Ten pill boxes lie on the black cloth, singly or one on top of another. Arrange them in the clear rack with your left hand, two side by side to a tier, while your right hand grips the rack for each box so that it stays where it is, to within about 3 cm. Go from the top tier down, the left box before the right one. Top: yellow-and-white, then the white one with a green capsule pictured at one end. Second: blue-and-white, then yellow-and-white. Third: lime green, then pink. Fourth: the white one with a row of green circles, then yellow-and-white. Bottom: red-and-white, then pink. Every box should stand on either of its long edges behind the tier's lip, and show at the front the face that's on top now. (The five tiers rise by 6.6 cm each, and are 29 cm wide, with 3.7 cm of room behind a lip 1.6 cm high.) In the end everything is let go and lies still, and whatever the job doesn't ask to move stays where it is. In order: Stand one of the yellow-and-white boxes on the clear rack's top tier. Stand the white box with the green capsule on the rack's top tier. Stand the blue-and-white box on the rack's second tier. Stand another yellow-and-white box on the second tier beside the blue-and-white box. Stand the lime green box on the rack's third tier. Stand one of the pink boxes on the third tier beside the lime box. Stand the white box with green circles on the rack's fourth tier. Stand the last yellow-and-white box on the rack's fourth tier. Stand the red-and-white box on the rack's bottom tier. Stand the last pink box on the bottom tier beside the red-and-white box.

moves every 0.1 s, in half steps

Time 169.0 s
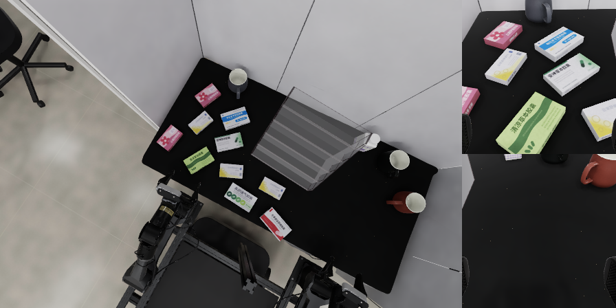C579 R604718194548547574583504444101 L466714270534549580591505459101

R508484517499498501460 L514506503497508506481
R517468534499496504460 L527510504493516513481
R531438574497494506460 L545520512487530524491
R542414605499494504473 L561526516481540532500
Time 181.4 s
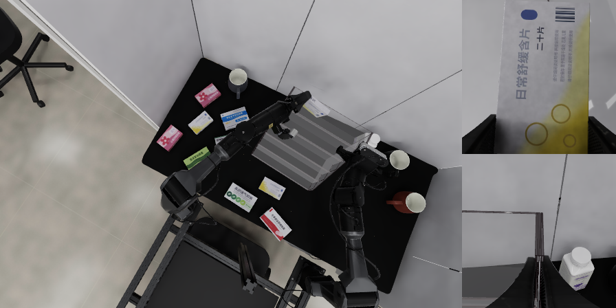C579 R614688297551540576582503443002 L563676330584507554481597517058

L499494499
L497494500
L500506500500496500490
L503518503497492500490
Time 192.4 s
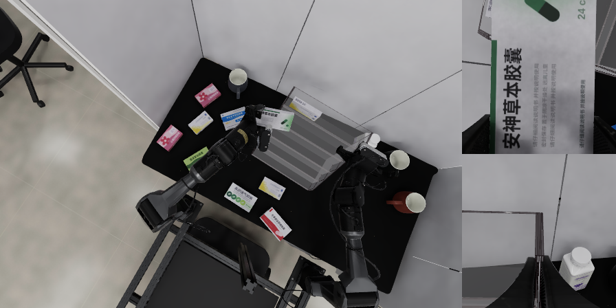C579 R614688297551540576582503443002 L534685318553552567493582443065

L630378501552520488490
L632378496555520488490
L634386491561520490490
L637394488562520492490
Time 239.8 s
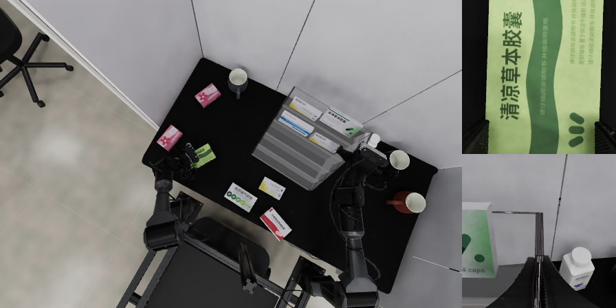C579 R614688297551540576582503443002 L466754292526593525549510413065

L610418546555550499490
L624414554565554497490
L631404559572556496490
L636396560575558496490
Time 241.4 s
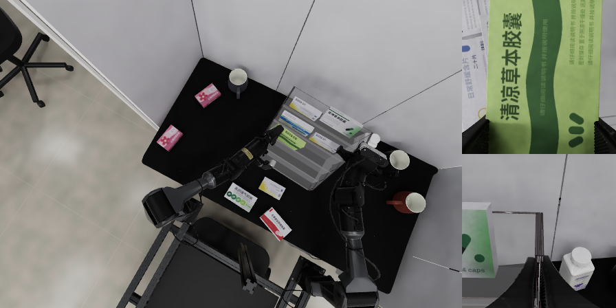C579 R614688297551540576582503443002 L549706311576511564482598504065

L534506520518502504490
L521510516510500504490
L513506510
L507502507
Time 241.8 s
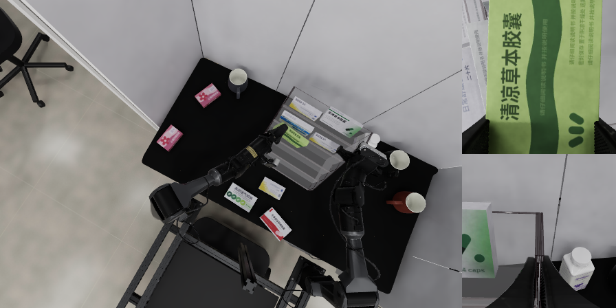C579 R614688297551540576582503443002 L552707313576509564480598509065

L504500504
L504500504
L504500504
L504500504
L504500504
L504500504
L503500503
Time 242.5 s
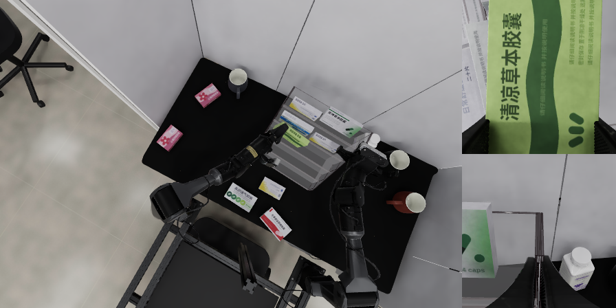C579 R614688297551540576582503443002 L552707313576509564480597510065

hold
hold
hold
L503510506499498499504
L506520509
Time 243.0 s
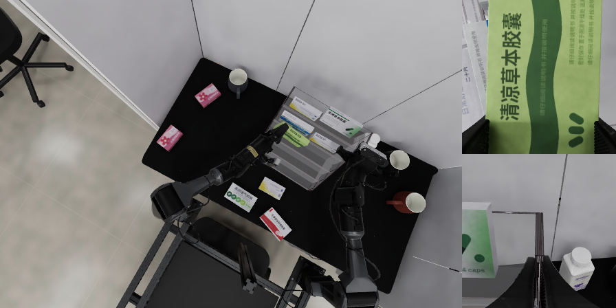C579 R614688297551540576582503443002 L552708314576509564480597511065

L503534506496498499500
L500544503493498501500
L494548497487498504500
L493556496482498510500
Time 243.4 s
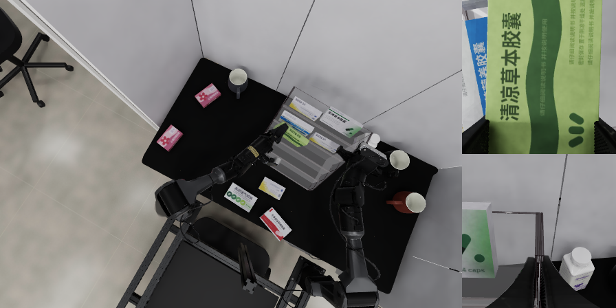C579 R614688297551540576582503443002 L553712315575510565480598508065

L493548493484500510500
L493542493484500507500
L494528494489500506517
L496516496492500503517
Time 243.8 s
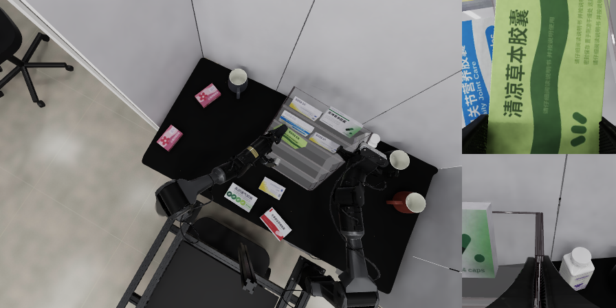C579 R614688297551540576582503443002 L553715314575514564478597505075

L490510490493500504510
L485504484496500504500
L479502479
L475502474
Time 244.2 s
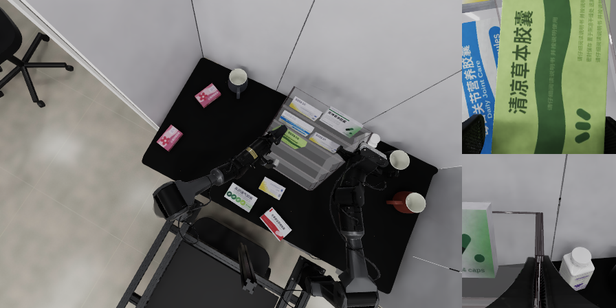C579 R614688297551540576582503443002 L551714312575515564477597505081

L466504469494502503500
L461506466494502503500
L455506460494502503500
L454504456494504503500
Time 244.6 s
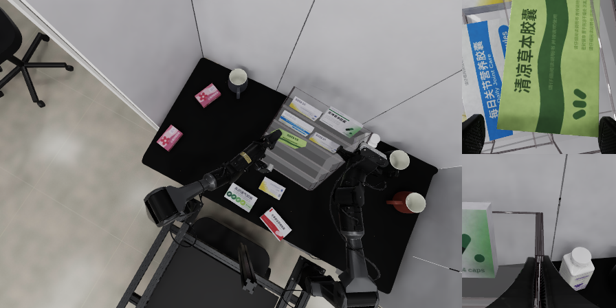C579 R614688297551540576582503443002 L545713308576514564477597505081

L466508469494502503500
L480510480494502503500
L490514490494500503500
L493514493494500503500
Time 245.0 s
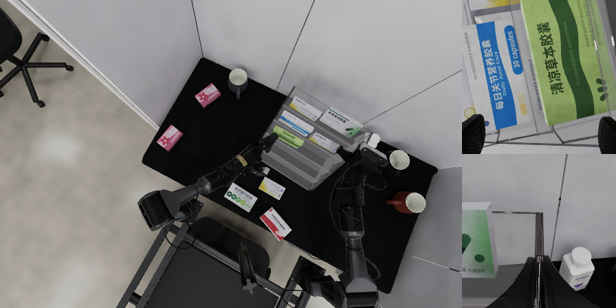C579 R614688297551540576582503443002 L543712305576514563478597505081

L493514493494500503500
L493514493494500503500
L493514493494500503500
L493514493
L493514493
L494514491
L496512493
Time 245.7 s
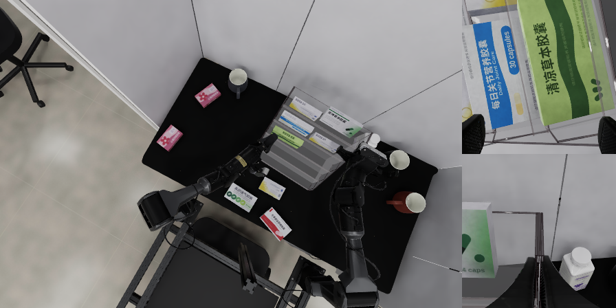C579 R614688297551540576582503443002 L542713305576515563477597503081

L497508497
L497504497
L497504497
L497504497
L497504497
L499506499
L499506499
L499506499
L499506499
L499506499
L499506499
L499506499
L499504499
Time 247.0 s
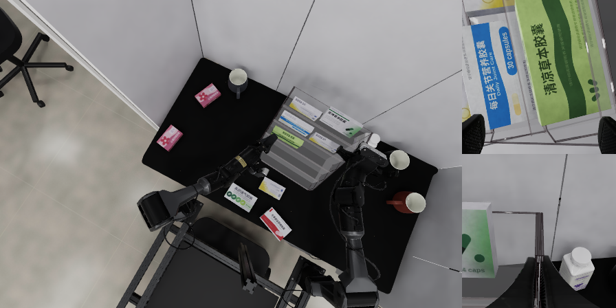C579 R614688297551540576582503443002 L542713305576516563477597503081

hold
hold
hold
hold
L486498503493498499510
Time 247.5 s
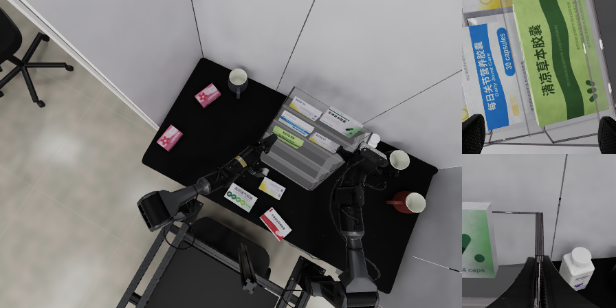C579 R614688297551540576582503443002 L542713304576517563477597502083

L475496506486494497510
L448500527468484493500
L425504549451474490500
L409516576439462487500
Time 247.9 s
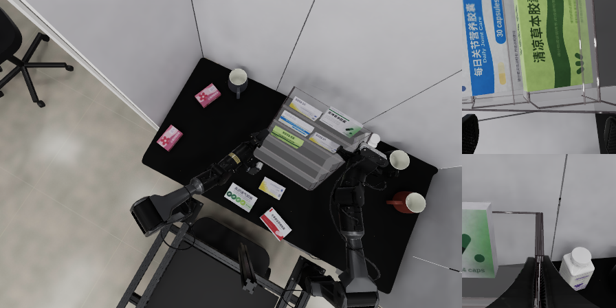C579 R614688297551540576582503443002 L533714309570527566480596481090

L405520592435456486500
L398530601436450484500
L392540607436448484500
L386556613432446483500
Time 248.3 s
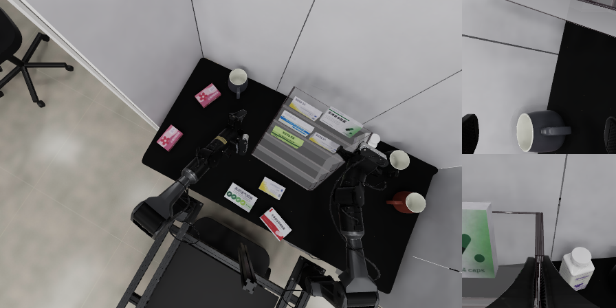C579 R614688297551540576582503443002 L516718325553547571498584445090

L384570615428446481500
L379572614427448477500
L376570611425448473500
L371566603428448470500
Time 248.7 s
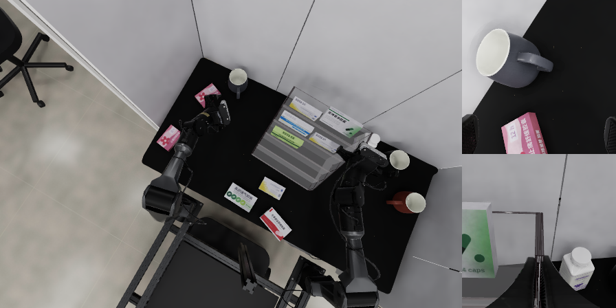C579 R614688297551540576582503443002 L495729345539569561529554421090

L365566594429448466500
L367572581434450464500
L372578570437454464500
L415568548453468470500
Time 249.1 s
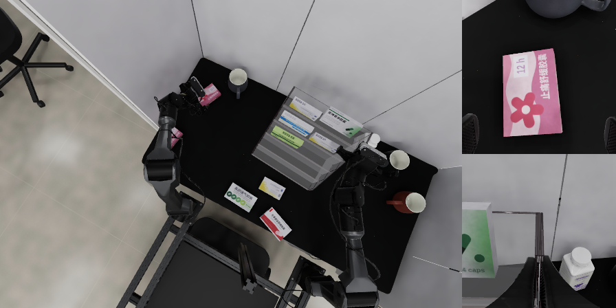C579 R614688297551540576582503443002 L473740360537582544559516421090

L455556531469482477500
L489540520483494486500
L504530516490498487500
L504518510494500491500
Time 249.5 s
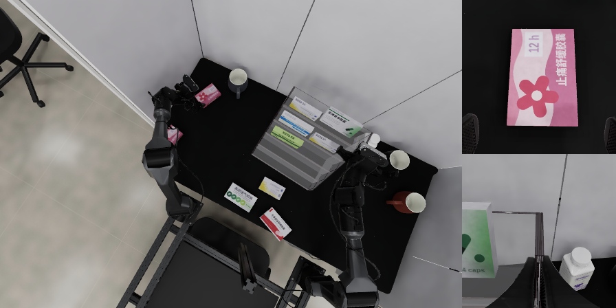C579 R614688297551540576582503443002 L470747363541583537564502423090

L504508507
L500502506
L500500506
L499500504
L499500504
L499500504
L499500504
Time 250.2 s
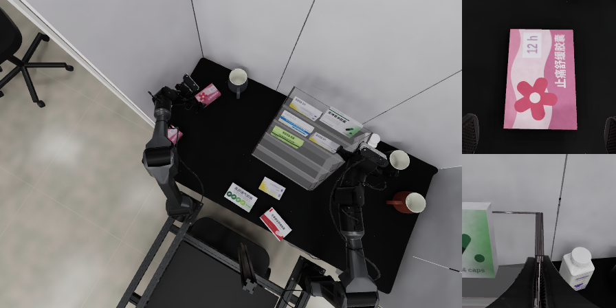C579 R614688297551540576582503443002 L470747363542583537564501423090

L497500506
L499502504
L497502503
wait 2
L508528506
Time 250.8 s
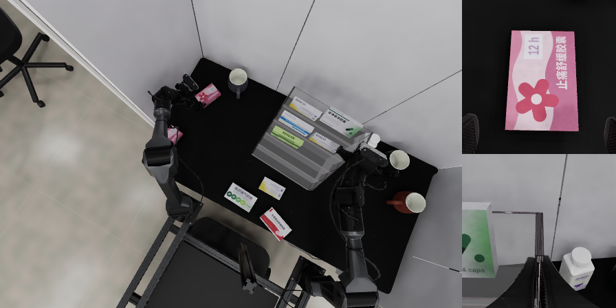C579 R614688297551540576582503443002 L470747364543583536564500423090

L517556511
L520568514
L520570514
L518556510
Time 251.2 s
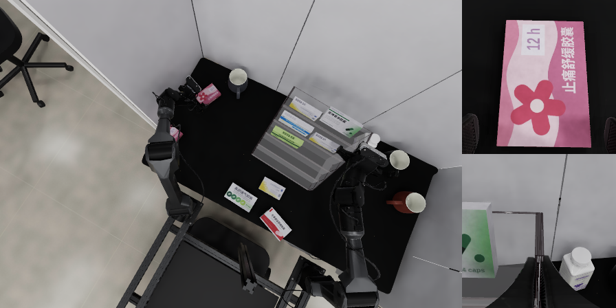C579 R614688297551540576582503443002 L472757366544583536564499423090

L516544507
L511526503501500501465
L507516501501500501465
L506510500500500503480
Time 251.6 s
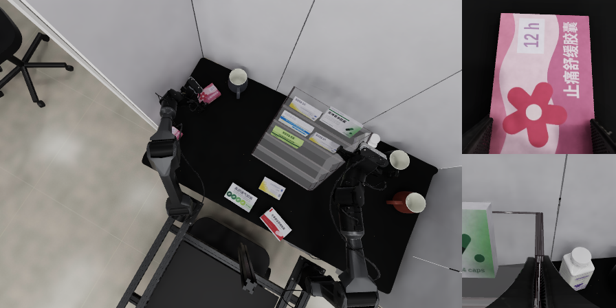C579 R614688297551540576582503443002 L473760367544582536564500423062

L504508499500500503494
L504508499500500503494
L504508499500500503494
L503500500501500501484
L503494500
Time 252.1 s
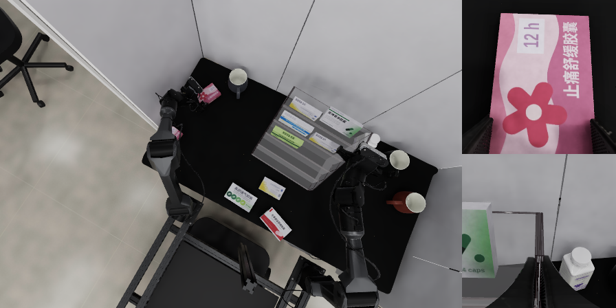C579 R614688297551540576582503443002 L473760367544582536564500423062

L503480497
L504466493500502503490
L510430465506508514490
L517398438508516523490
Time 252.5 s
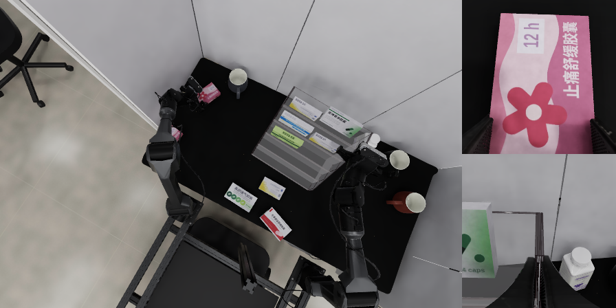C579 R614688297551540576582503443002 L474754364541583537563503423062

L526384410515524530490
L532388393520528531490
L540400384528532528490
L546406384535536527490
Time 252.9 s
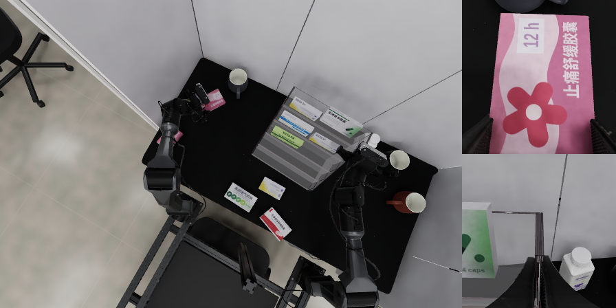C579 R614688297551540576582503443002 L480734347535584541549521415062

L560408390544542521490
L570406400549544516490
L584408411551546509490
L595412417551546503490
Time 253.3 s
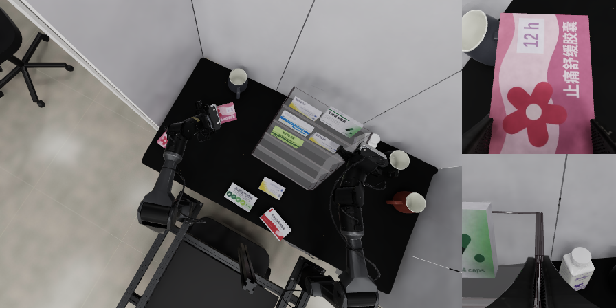C579 R614688297551540576582503443002 L492719329542575551523546414062

L606416423548546497490
L615416428544546493490
L621422428540546492490
L623426428537546492490
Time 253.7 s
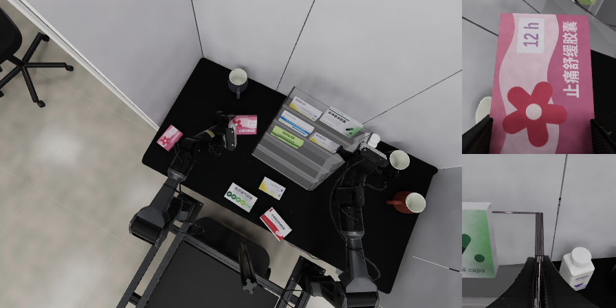C579 R614688297551540576582503443002 L511707315559562552501564423062

L628434427537546495490
L629436428538546496490
L632442431545544497490
L635452434548542497490
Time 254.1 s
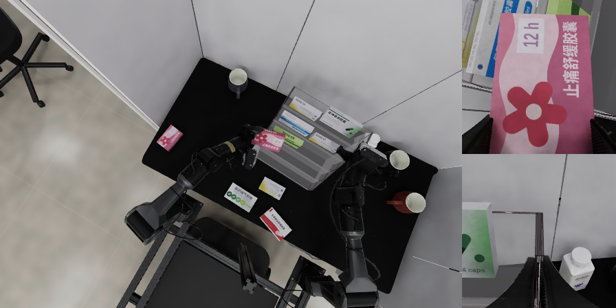C579 R614688297551540576582503443002 L533699302574551544482578440062

L640468437552542496490
L643474437557542492490
L652486443567540488490
L660494448575540485490
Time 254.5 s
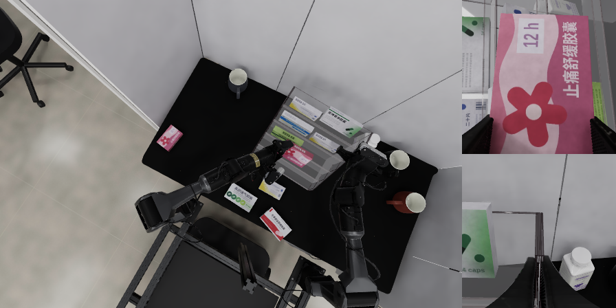C579 R614688297551540576582503443002 L556700291585538538472592471062

L639502472569528485490
L613506492561518485490
L588510515550506487490
L576514529538498487490
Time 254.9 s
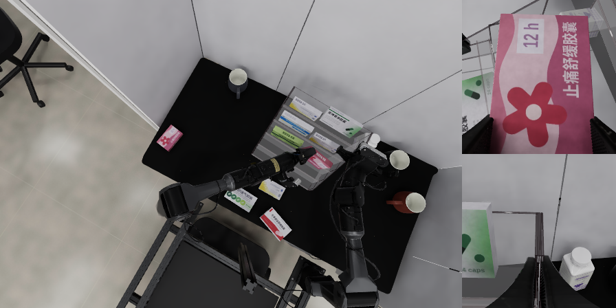C579 R614688297551540576582503443002 L575706291590523537473596505062

L556508523526496489490
L538500513513496490490
L523488503507498490490
L513482499506500492490
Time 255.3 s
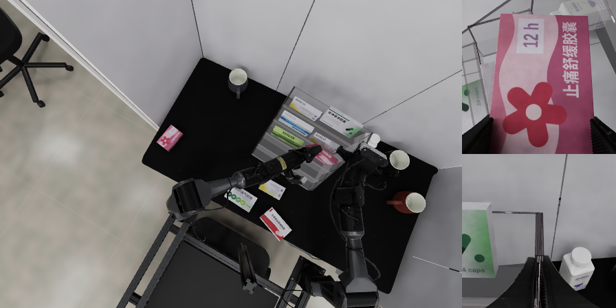C579 R614688297551540576582503443002 L580710294589519540474596511062

L507482496504500493490
L506482494504500493490
L506482494504502493490
L506482497504502493490
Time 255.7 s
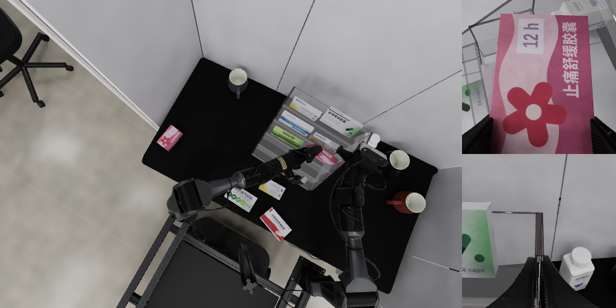C579 R614688297551540576582503443002 L580710294589519541475596511062

L506482497503500494490
L506482497503500494490
L506484497503500494490
L504486496503502494490
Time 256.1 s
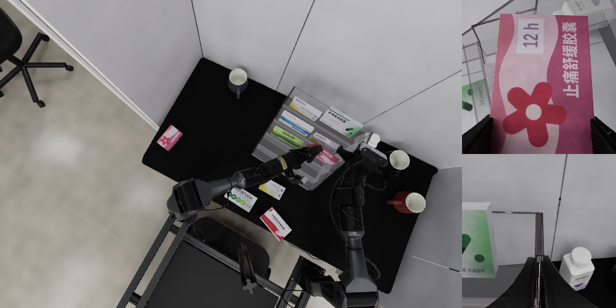C579 R614688297551540576582503443002 L581709294589519541475596511062

L504488496503502494490
L504488496503502494490
L504488496503500494490
L503488497
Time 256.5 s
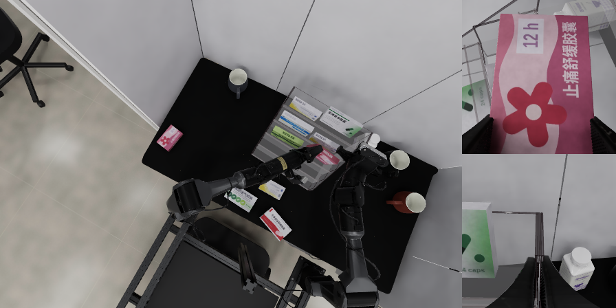C579 R614688297551540576582503443002 L581709294590518540475596511062

L503488497504500496490
L503488497504500496490
L504488496503500494490
L504488496503500494490
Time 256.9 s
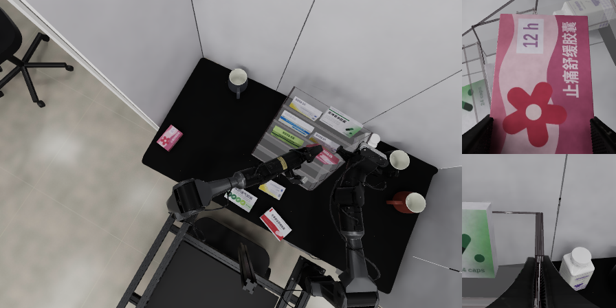C579 R614688297551540576582503443002 L581709294589519541475596511062

L504488496503500494490
L504486496503502494490
L504486496503502494490
L504488496503502494490
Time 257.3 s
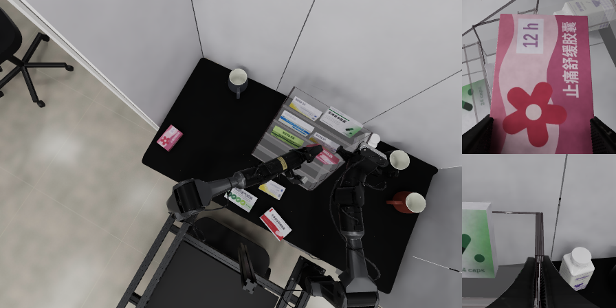C579 R614688297551540576582503443002 L581709294590518540475596510062

L503488497503500494490
L503488497
L503488497504500496490
L504494501504500493505
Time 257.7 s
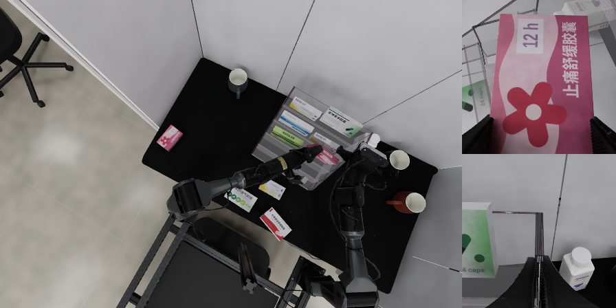C579 R614688297551540576582503443002 L581709294590518540475596511062

L504502507503498492500
L504516507501498493500
L501530507500500497500
L499538501497500503500
